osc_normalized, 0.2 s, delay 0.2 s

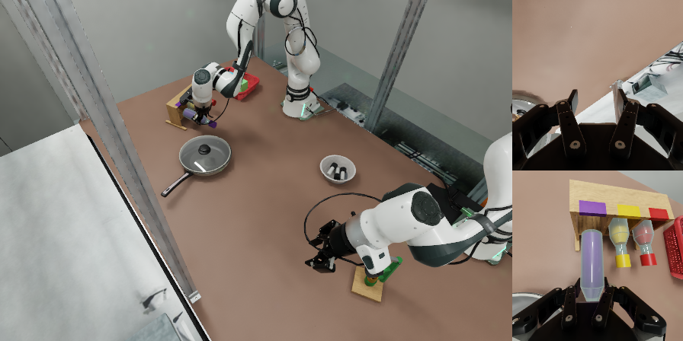R 508 -691 87, -6 -37 -93, -92 -33 19, 51. L 676 244 319, 30 -41 -86, 81 59 1, 59. Camera 1019 443 1100, -39 -52 -76, -80 61 0

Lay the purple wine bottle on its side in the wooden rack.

[0.000, -0.007, 0.000, -0.001, -0.001, 0.009, 0.77, 0.000, 0.000, 0.000, 0.000, 0.000, 0.000, -0.30]
